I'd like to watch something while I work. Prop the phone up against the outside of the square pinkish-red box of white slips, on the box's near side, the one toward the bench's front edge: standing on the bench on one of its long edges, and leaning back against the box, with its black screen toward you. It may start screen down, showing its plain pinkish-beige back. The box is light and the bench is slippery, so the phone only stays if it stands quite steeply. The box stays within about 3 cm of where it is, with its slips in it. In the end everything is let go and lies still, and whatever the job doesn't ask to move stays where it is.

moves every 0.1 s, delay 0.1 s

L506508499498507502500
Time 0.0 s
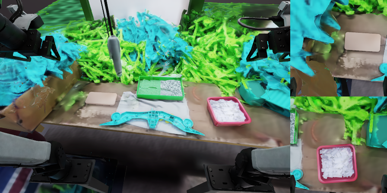C550 R595565341501589545600501496098 L414566349500589545600501499098

L512516498497515504500
L516522497496521505500
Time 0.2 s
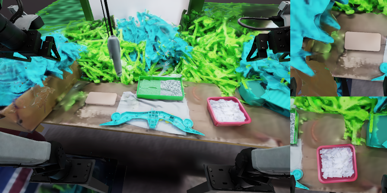C550 R595565341501589545600501496098 L414567349500590543600501497098

L519522497497524506500
L520518498499525506500
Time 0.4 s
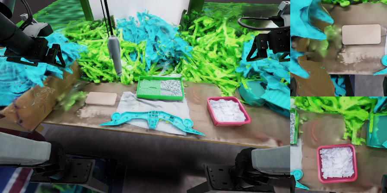C550 R595565341501589545600501496098 L418573348503593538599503484098

L520517498499526506500
L520517498499527506500
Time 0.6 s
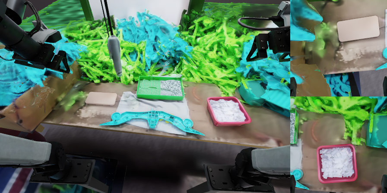C550 R595565341501589545600501496098 L421577347505594535596505472098

L519518498499527506500
L520520498499527506500
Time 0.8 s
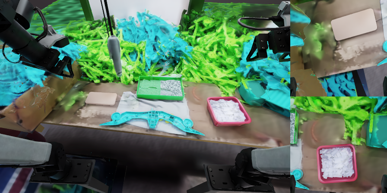C550 R595565341501589545600501496098 L424581346507595532591507459098

L519520498498527506500
L519520499498526506500
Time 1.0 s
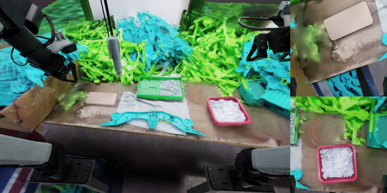C550 R595565341501589545600501496098 L427584346508595529586508450098

L518521500498526506500
L517524501497526506500
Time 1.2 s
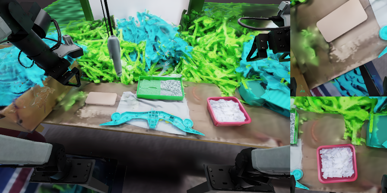C550 R595565341501589545600501496098 L431587345510596526577509437098

L515526501496526506500
L514527503496526507500
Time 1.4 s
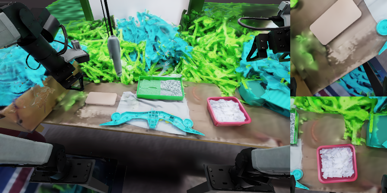C550 R595565341501589545600501496098 L433590345510597523570510430098

L514528504496526507500
L512528506496526506500
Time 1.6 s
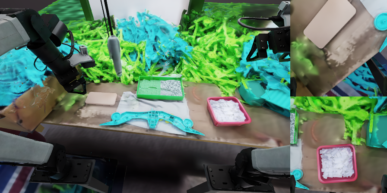C550 R595565341501589545600501496098 L436595345510598520561510421098

L510529508496526506500
L508531511495526506500
